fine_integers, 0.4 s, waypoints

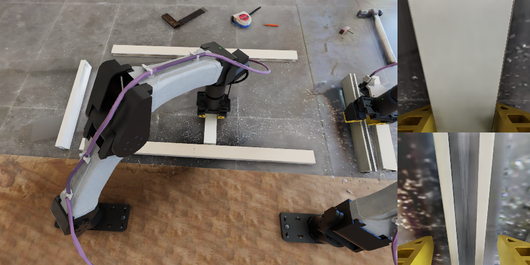R 327 -498 24, -3 2 -100, -9 -100 -1, 51. L 334 -16 16, -4 3 -100, -2 -100 -3, 40. Camera 51 1 566, 37 4 -93, 5 -100 -3
32697,-49807,2392,-31221,1356,446,5149,33412,-1585,1605,-31125,321,598,4016

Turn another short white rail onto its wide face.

33182,-50083,1953,-31365,1224,69,904,33750,-1874,1261,-31377,325,170,1953
